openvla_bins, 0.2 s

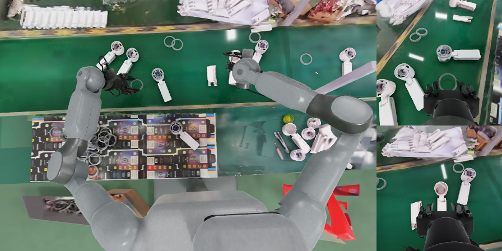R 227 -280 1183, 5 -30 95, 99 11 -2, 59. L -253 -199 1232, 46 -9 88, 40 91 -11, 57. Camera 1237, 0 -13 -99

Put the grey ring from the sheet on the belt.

128 128 128 128 128 128 170 127 126 133 128 128 128 142
